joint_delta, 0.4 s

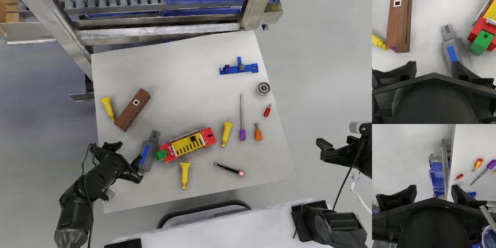R joints -11 47 -43 3 57 -4, 207 -324 150, 56 -6 -82, 11 99 0, 69. L joints -1 78 -38 -38 30 -105, 300 226 50, 48 -32 -82, -69 -71 -13, 59. Camera 161 84 750, 27 -6 -96, -19 -98 1

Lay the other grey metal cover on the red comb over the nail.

R500500500500500500501 L468495474566527622501
